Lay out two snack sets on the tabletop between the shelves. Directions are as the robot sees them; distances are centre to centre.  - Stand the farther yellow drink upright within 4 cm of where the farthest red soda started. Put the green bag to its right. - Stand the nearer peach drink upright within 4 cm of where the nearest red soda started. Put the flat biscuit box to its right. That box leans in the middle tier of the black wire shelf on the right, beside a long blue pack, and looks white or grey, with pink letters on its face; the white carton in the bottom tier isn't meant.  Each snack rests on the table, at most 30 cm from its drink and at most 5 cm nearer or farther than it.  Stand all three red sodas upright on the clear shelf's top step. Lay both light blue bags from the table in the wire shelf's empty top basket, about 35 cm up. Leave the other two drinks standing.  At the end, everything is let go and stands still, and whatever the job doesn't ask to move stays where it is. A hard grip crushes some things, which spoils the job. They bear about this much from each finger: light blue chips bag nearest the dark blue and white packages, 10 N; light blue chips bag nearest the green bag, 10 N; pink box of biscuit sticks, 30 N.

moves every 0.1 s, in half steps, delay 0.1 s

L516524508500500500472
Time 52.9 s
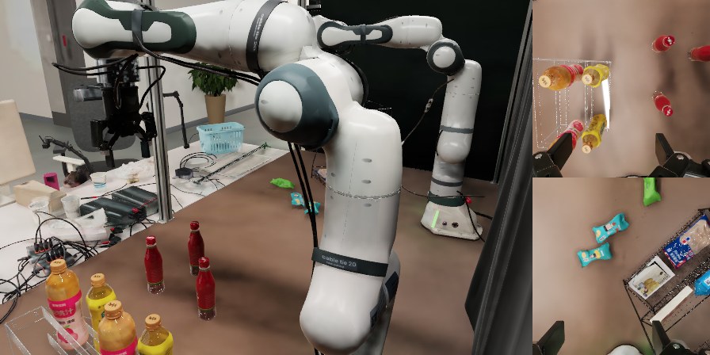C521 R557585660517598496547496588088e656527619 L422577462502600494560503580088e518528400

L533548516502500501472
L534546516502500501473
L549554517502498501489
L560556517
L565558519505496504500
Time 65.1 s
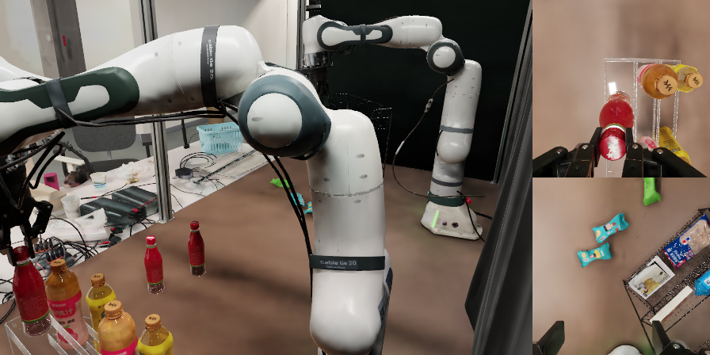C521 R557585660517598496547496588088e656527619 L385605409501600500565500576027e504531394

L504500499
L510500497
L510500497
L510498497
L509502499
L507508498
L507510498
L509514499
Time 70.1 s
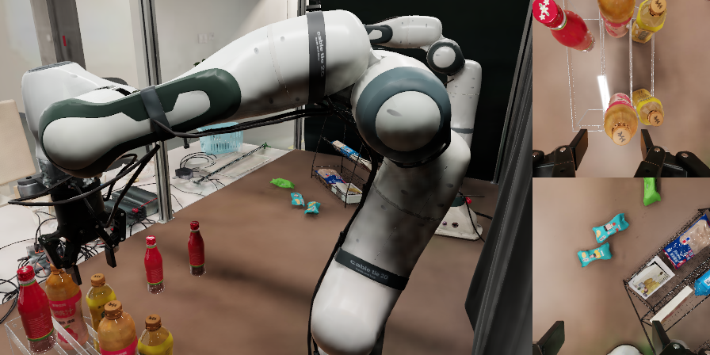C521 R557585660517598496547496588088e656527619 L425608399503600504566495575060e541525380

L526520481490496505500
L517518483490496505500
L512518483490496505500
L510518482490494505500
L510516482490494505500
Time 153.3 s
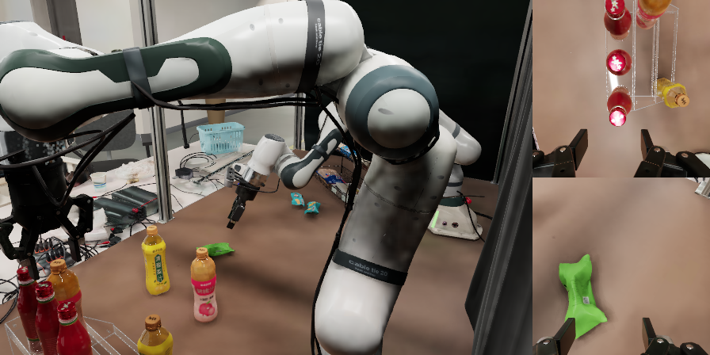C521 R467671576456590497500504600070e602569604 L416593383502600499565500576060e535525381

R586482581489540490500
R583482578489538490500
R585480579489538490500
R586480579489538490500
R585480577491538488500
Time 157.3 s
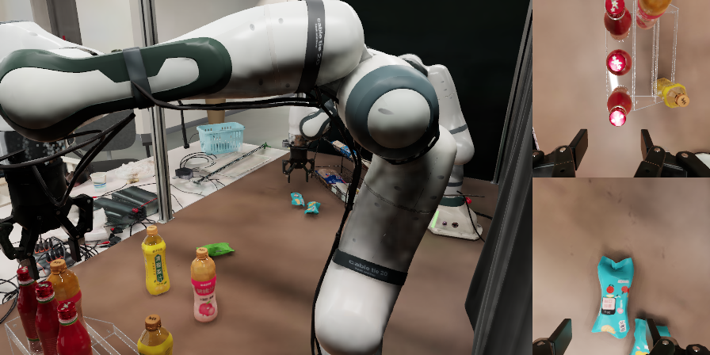C521 R534669669501600500600499509076e627541625 L416593383502600499565500576060e535525381

R511516506500508500500
R509512503499506502500
R509512503499506502500
R509512503499506502500
R509512503499506502500
R509512503499506502500
R509512503499506502500
R509510503
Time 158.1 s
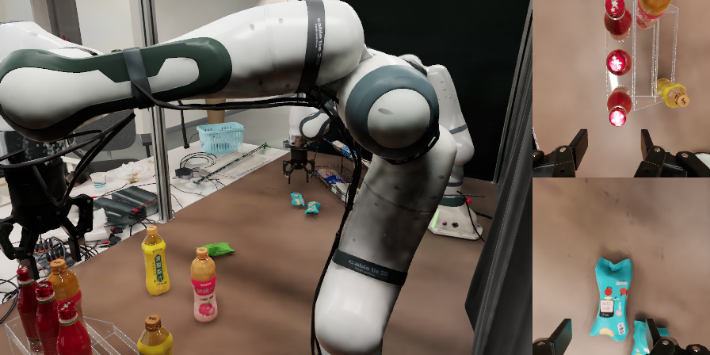C521 R535670669501600500600499507076e627541626 L416593383502600499565500576060e535525381

R506506500
R501502496
R498500495
R498498495
hold
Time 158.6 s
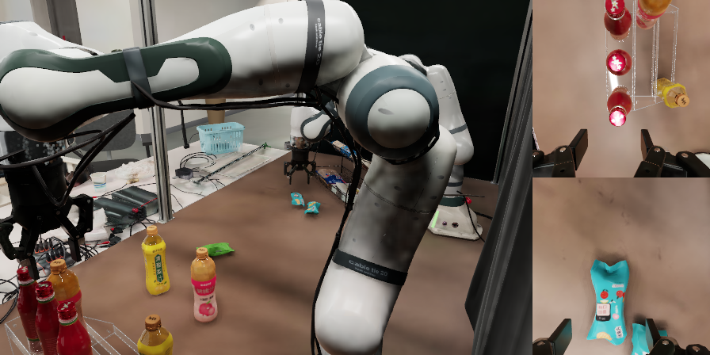C521 R536671669500600500600500506076e627541626 L416593383502600499565500576060e535525381

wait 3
R499518497
R496540492
R496558492
R496568494
R496554499
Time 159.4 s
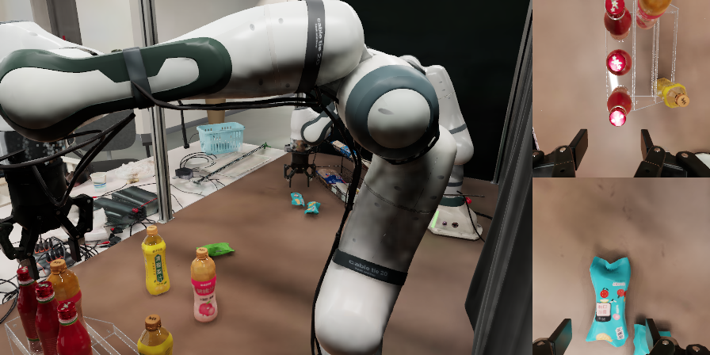C521 R535677668500600499600500506076e625543626 L416593383502600499565500576060e535525381

R496546501
R495538502
R495532502
R495526502
R495524502
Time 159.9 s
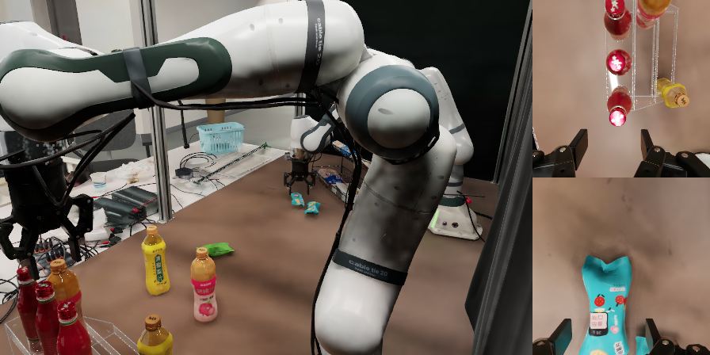C521 R536684668500600500600500505076e622546627 L416593383502600499565500576060e535525381

R495522502
R495522502
R495524502
R495524502
R494520504
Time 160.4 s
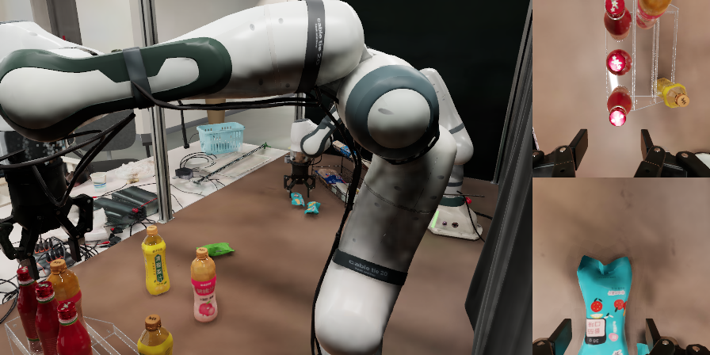C521 R536688668500600500600500505076e620547628 L416593383502600499565500576060e535525381

R492514504
R492508504
R492504504
R492504504
R492504504
R492504504
R492504504
R492504504
R492504504
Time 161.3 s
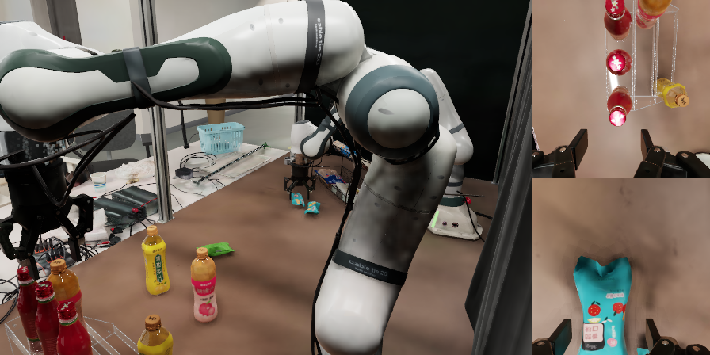C521 R536689668500600500600500504076e619548628 L416593383502600499565500576060e535525381

R493502502
R496502501
hold
hold
hold
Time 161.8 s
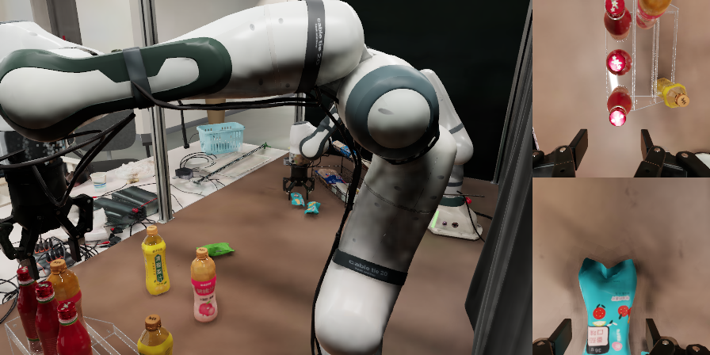C521 R535690668500600500600500505076e618549628 L416593383502600499565500576060e535525381

R503498499501500498463
R503498499501500498463
R503498499501500498465
R503498499501500498481
hold
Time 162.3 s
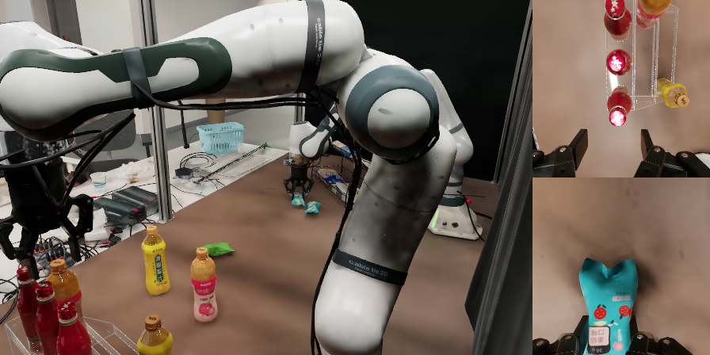C521 R535689668500600500600500506039e618549628 L416593383502600499565500576060e535525381

R504498499
R504498499
hold
hold
hold
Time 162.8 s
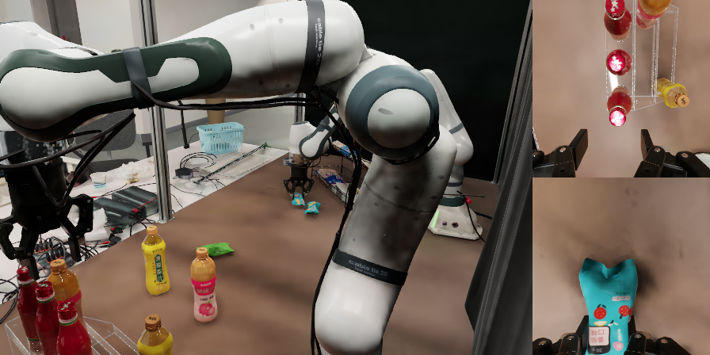C521 R535689668500600499600500506039e619549628 L416593383502600499565500576060e535525381

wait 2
R502476501
R502454501
R502416501
R504382501
R506364500
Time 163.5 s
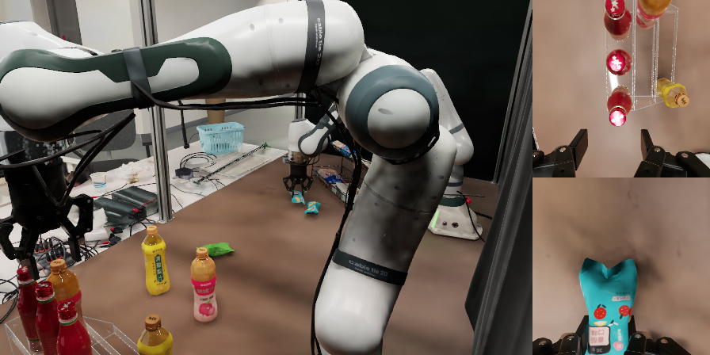C521 R534683668501600499600499506039e621547627 L416593383502600499565500576060e535525381

R510360501
R514400503
R514444503
R513480505
R513500505
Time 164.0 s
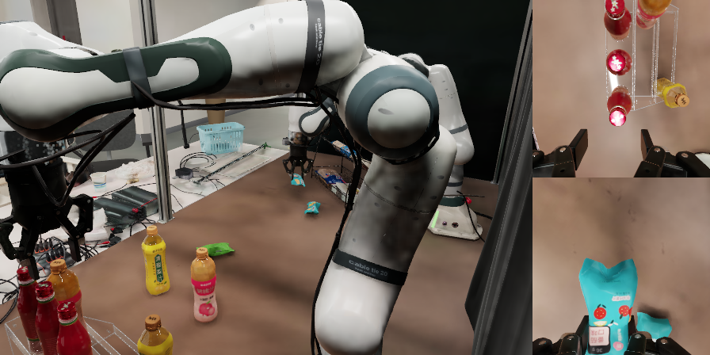C521 R533665667500600498600500506039e629540625 L416593383502600499565500576060e535525381

R513502505
R513502505
R509500503
R508498503
R507498505
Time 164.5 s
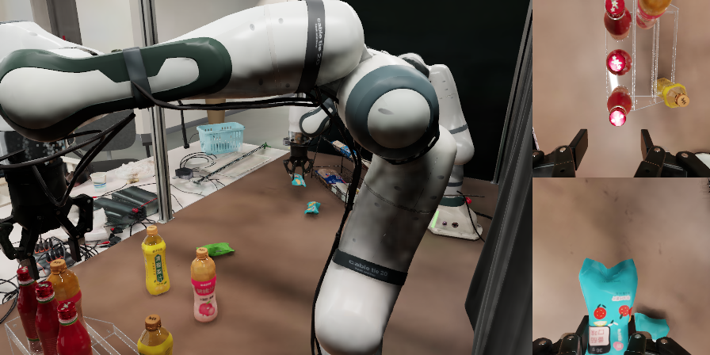C521 R534666667501600498600499506039e629540625 L416593383502600499565500576060e535525381

R505498504
R505498504
R505498504
R505498504
R505498504
R506498502
R504496501
R502496501
R502496501
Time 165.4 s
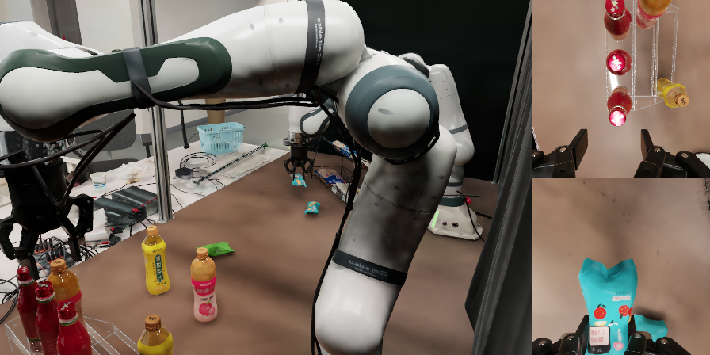C521 R535666668502600499600498506039e629540625 L416593383502600499565500576060e535525381

R502496501
R502496501
R502494501
R502494501
R502494501
R503494499
R503494499
R513464511500498500500
R523434525501496498500
R535400538499494496500
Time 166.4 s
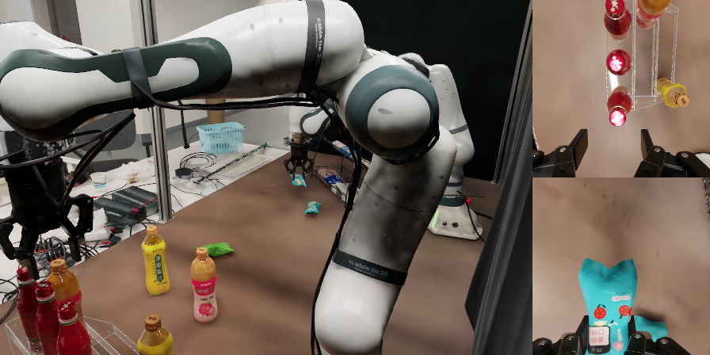C521 R535664670502600501600498506039e631539625 L416593383502600499565500576060e535525381

R542376544500490494500
R544362550499488491500
R543362551499486491500
R541366553499486491500
R538372554498486493500
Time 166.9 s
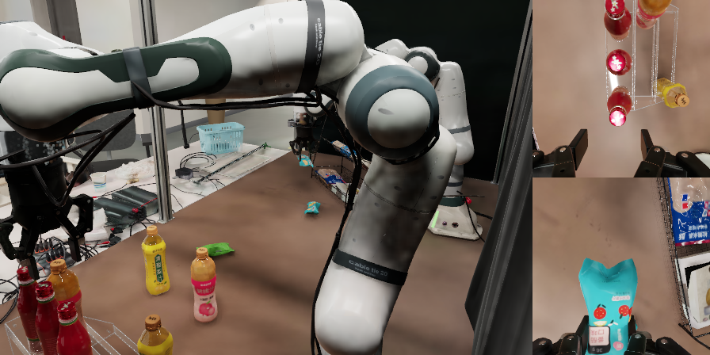C521 R544641678507600502599493509039e640534625 L416593383502600499565500576060e535525381

R536374553499486491500
R536376555499486491500
R536374555499484491500
R534374554497484490500
R534374554497484490500
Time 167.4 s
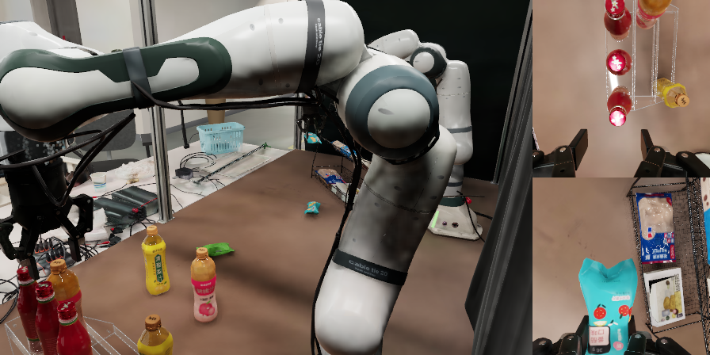C521 R552618689512599504598487514039e646531625 L416593383502600499565500576060e535525381

R534372554499484491500
R534374554499484491500
R536376555499484491500
R544384560497484490500
R551392565497484490500
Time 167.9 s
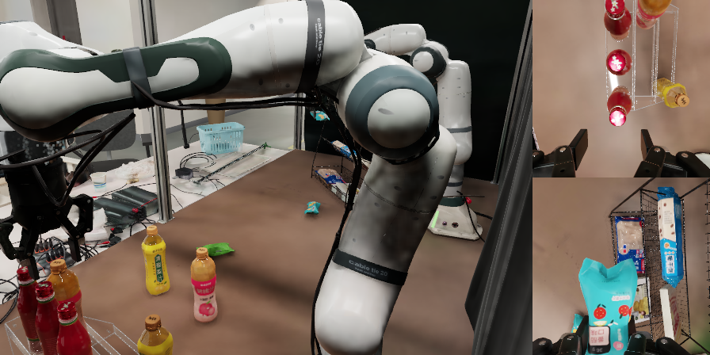C521 R561595699518598505596481520039e648531627 L416593383502600499565500576060e535525381

R557420567496484492500
R558442565498486493500
R553462559498486493500
R558478552496486492500
R563486550496486492500
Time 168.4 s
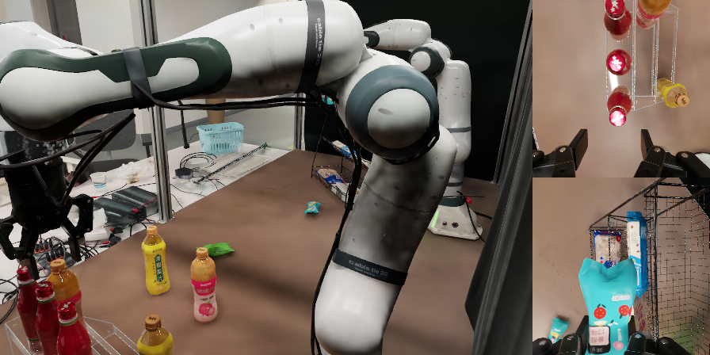C521 R575583711522597507595477523039e649531629 L416593383502600499565500576060e535525381

R564492546496486492500
R569496544496486492500
R575500541496484494500
R574504537496484494500
R577514536495484496500
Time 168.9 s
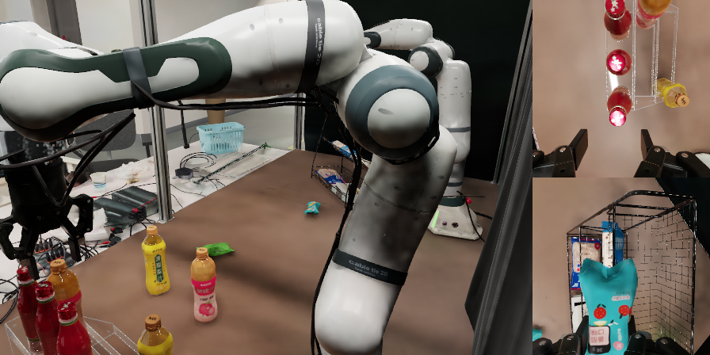C521 R588582721527596508592471527039e651530630 L416593383502600499565500576060e535525381

R573522534497484497500
R555522526498486499500
R540530514497488501500
R527536507497488503500
R515528501497488503500
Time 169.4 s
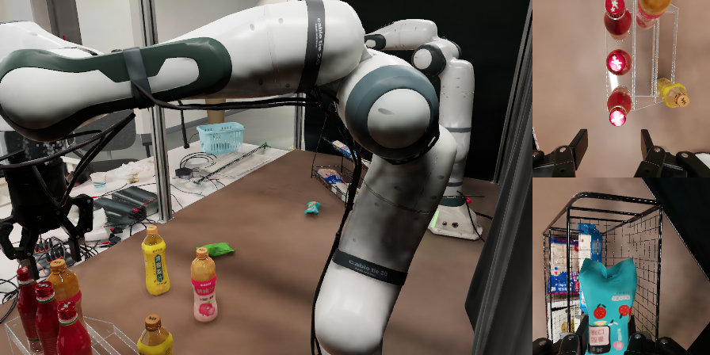C521 R599587728530595508591469529039e655529630 L416593383502600499565500576060e535525381

R511530500497490501500
R507530498497490501500
R505530498497490503500
R505522498499490504500
R505518498499492504500
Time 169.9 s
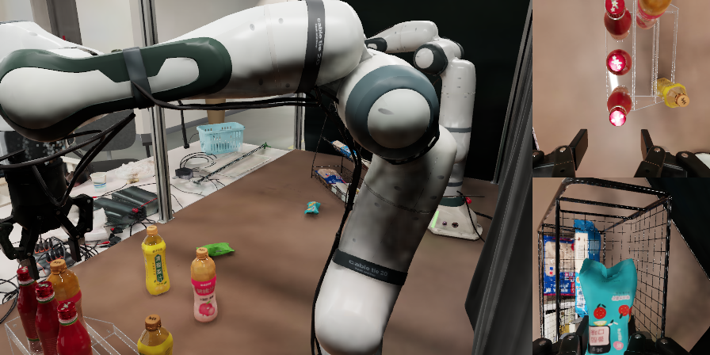C521 R601593728530595508590469530039e657529630 L416593383502600499565500576060e535525381

R503514497499492504500
R503514497499492504500
R503516497499492504500
R503516497499492504500
R503512497499494504500
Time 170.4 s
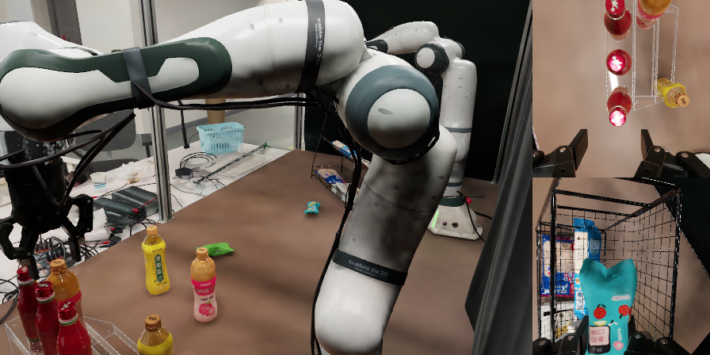C521 R602597728530595508590469531039e658529630 L416593383502600499565500576060e535525381

R501506498499494502500
R501500498499494502500
R499498497499494504500
R499498497499494504500
R499498497499494504500
R499498497499494504500
R499498497499494504500
R497496497499494504500
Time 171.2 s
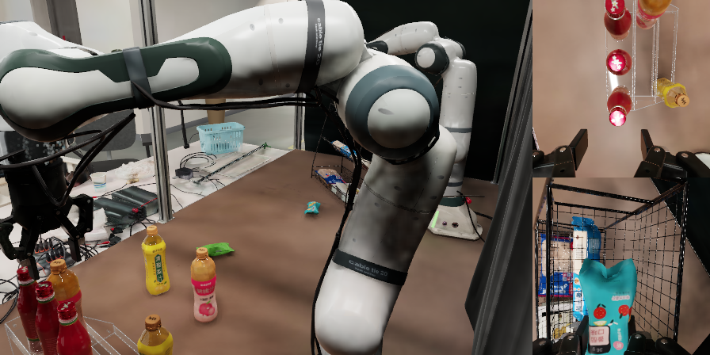C521 R602598728530595508590469531039e658529629 L416593383502600498565500576060e535525381

R497496497499494504500
R497498497
R497500497
R497500497
R497500497
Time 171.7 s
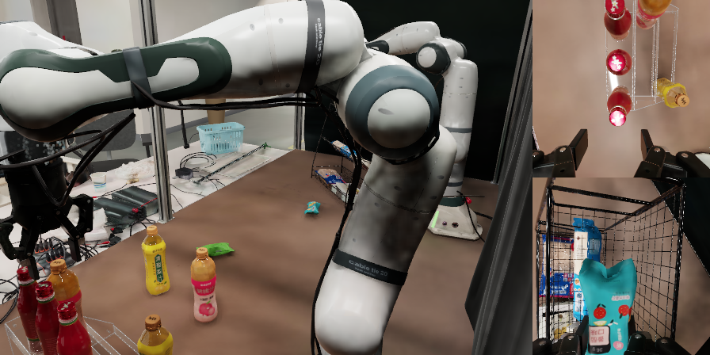C521 R602597728529595509590470531039e659528629 L416593383502600498565500576060e535525381

R495500496
R495500496
R495500496
R495500496
R495498496
R497498497
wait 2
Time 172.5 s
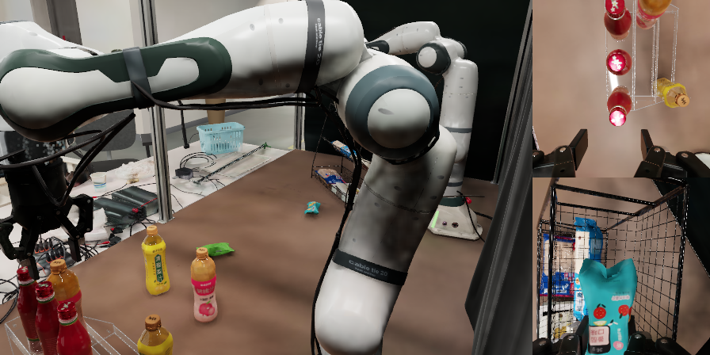C521 R602597728528595509590470533039e659528629 L416593383502600498565500576060e535525381

hold
hold
R497500497500500500514
R497500497500500500514
R496500499500500500514
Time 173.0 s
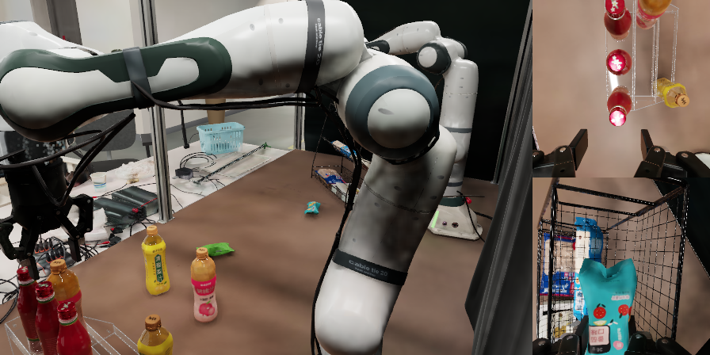C521 R602597728528596509590470533053e659528629 L416593383502600498565500576060e535525381

R498498499
R491468497
R483440494
R471402487
R459376483
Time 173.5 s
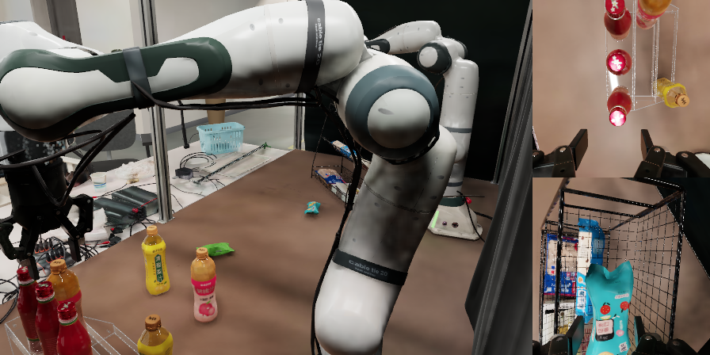C521 R601592727528596510590471534054e659528628 L416593383502600498565500576060e535525381

R447394464497504503500
R435424449495508509500
R431460442492510510500
R431486431492514512500
R434500424492516516500
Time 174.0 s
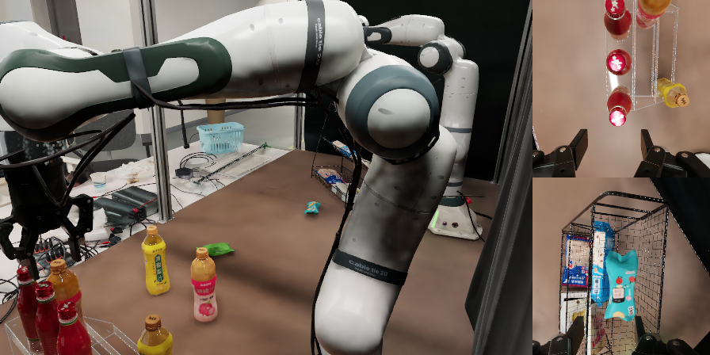C521 R592576719522597509591476533054e659528627 L416593383502600498565500576060e535525381

R436504418491516518500
R441508409491518520500
R442512405493518521500
R446516407493516521500
R449528405492516523500
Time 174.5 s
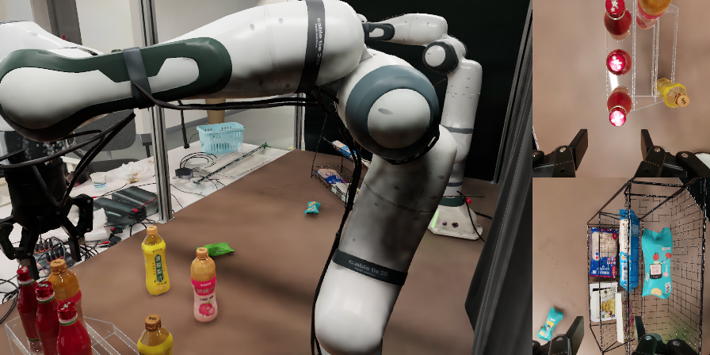C521 R581576705513599505595486526054e662527624 L416593383502600498565500576060e535525381

R449536405490516522500
R454542409490516522500
R456552414492518516522
R459560418494518511522
R460562420494518506521
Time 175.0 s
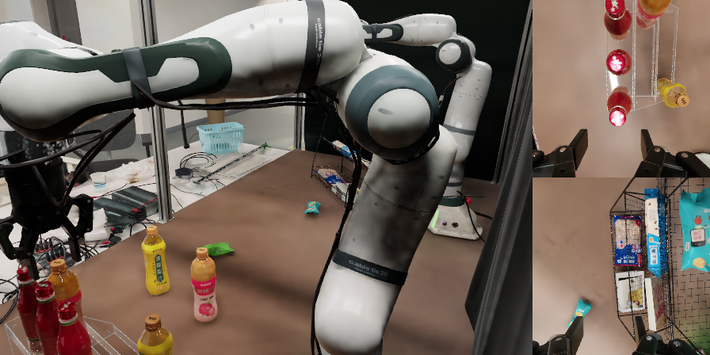C521 R573583691502600503598497520069e668526620 L416593383502600498565500576060e535525381

R463570425494516506507
R465576430494516504500
R470578436492516504500
R473582439492518504500
R474582442492518504500
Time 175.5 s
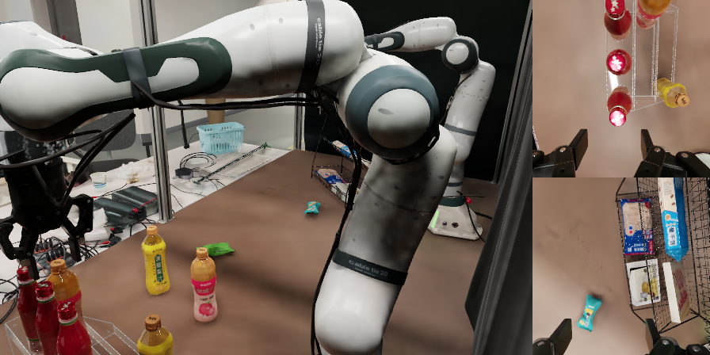C521 R567597680502600503599498514076e670525617 L416593383502600498565500576060e535525381

R477580445494518504500
R477580445495518502500
R477580445495518502500
R477578445495518502500
R474580446493518502500
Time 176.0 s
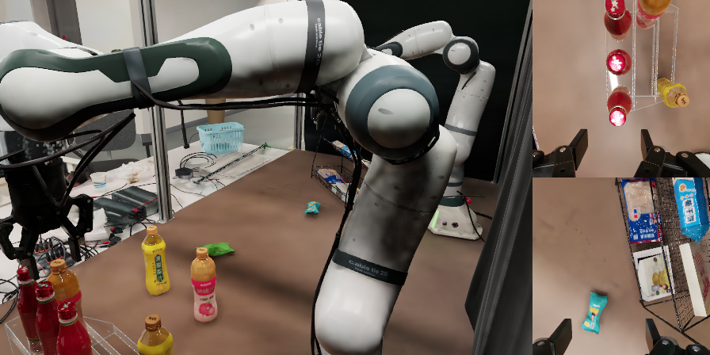C521 R563612672501600503600499507076e669525616 L416593383502600498565500576060e535525381

R474584448493518502500
R471584451493518502500
R468588453493518502500
R464590451494520500500
R464590453494520500500
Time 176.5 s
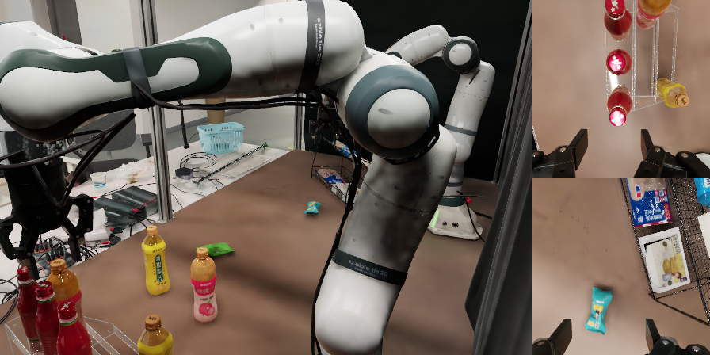C521 R561627663500600503600500500076e667525616 L416593383502600498565500576060e535525381

R464592453494520500500
R462594452494518500500
R464592453494518500500
R464592453492518497500
R464592453492520497500
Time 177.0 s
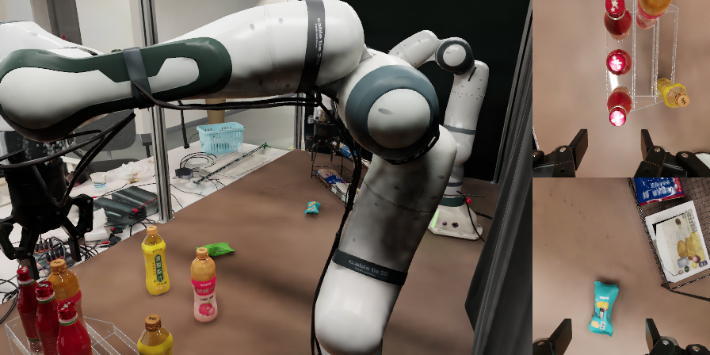C521 R557642655499600503600501493076e661526617 L416593383502600498565500576060e535525381

R463590455494520498500
R463594455494520498500
R465592456494520498500
R469584461494518498500
R472570467494516498500
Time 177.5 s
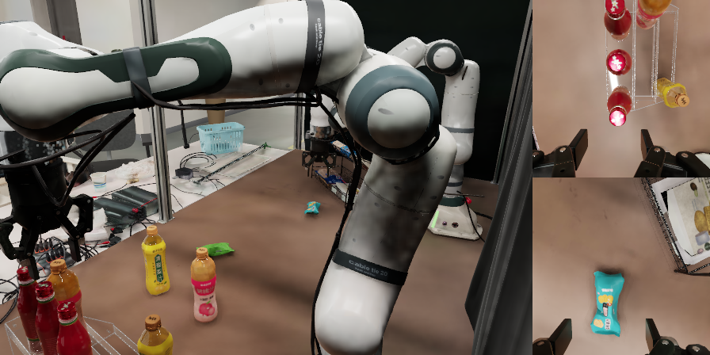C521 R553657648500600502599501486076e652528618 L416593383502600498565500576060e535525381

R476560477494514498500
R481552483494512498500
R483546488496512499500
R483542488496512499500
R485538488496512499500
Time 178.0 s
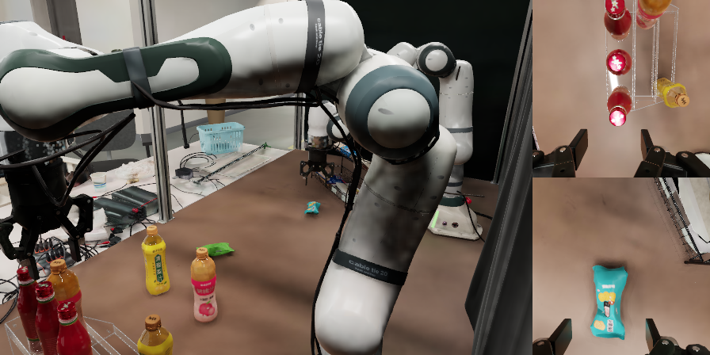C521 R551665645499600502599501484076e647530619 L416593383502600498565500576060e535525381

R485536488496510499500
R487536489496510499500
R487536489496510499500
R489534490496510499500
R488528492496510499500
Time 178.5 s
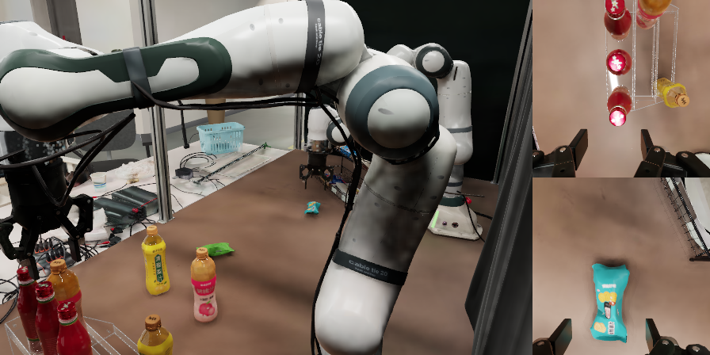C521 R551668644499600502599501483076e644531620 L416593383502600498565500576060e535525381

R490524492497510497500
R490520492497510497500
R489518494497510497500
R489516494497508497500
R489516494497508497500
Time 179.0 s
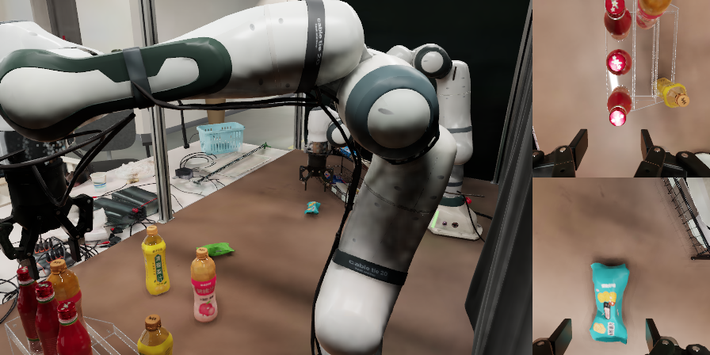C521 R551669644499600502599501483076e643531620 L416593383502600498565500576060e535525381

R489516494497508497500
R489516494497508497500
R489516494497508497500
R489516494497508497500
R489516496496508499500
R487512500496506499500
R490506505
R491502507
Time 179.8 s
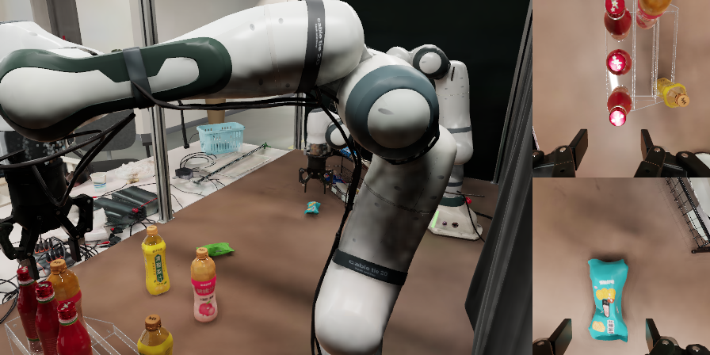C521 R550671643500600500598500480076e642532620 L416593383502600498565500576060e535525381

R494500506
R494498504
R494498504
R494498504
R496498505
R496498505
R496500505
R497500503
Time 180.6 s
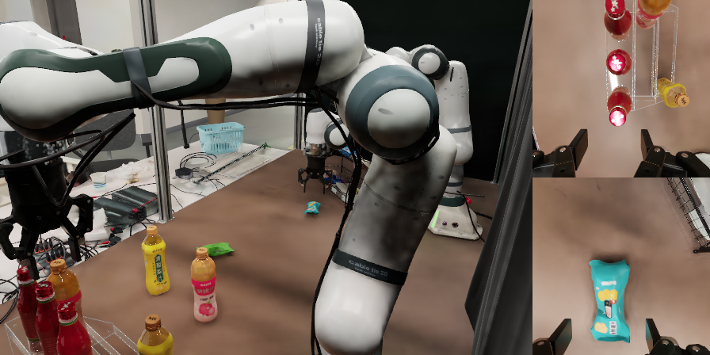C521 R550671643500600500598500479076e641532620 L416593383502600498565500576060e535525381

hold
hold
hold
hold
hold
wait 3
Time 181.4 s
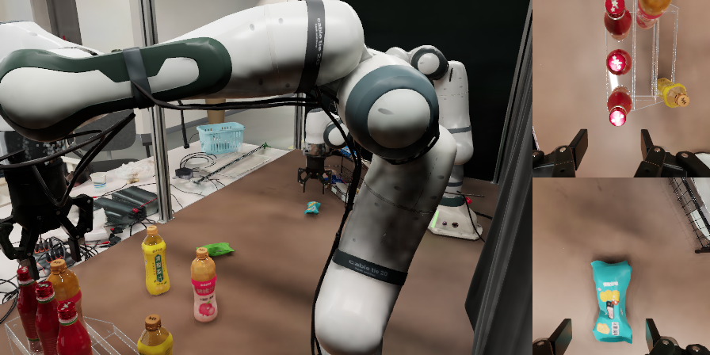C521 R549671643500600500598500479076e641533620 L416593383502600498565500576060e535525381

hold
hold
R498520495
R494540492500496500500
R493558491
R489568494
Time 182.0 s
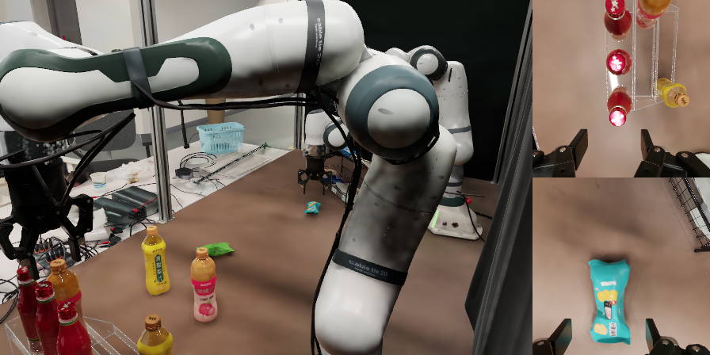C521 R550674642501600499598499479076e639534620 L416593383502600498565500576060e535525381

R488554498
R489546500
R489538500
R491532501
R494526500
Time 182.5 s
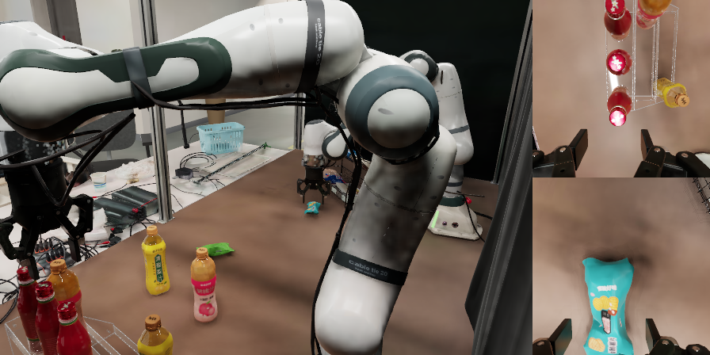C521 R549684642502600499598498480076e632537622 L416593383502600498565500576060e535525381

R494522500
R494520500
R494520500
R494520500
R494520500
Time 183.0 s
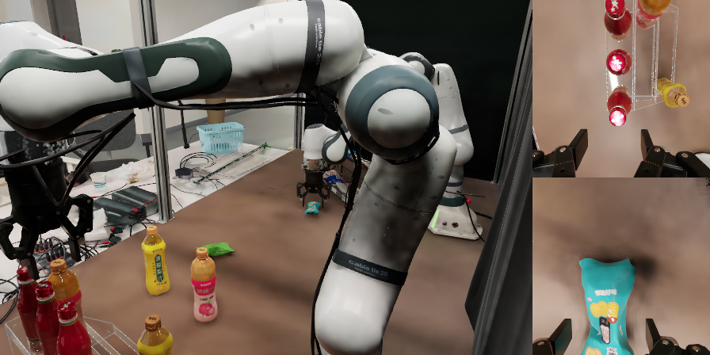C521 R549688642502600499598498480076e630539622 L416593383502600498565500576060e535525381

R494516500
R494512500
R494506500
R494502500
R494500500
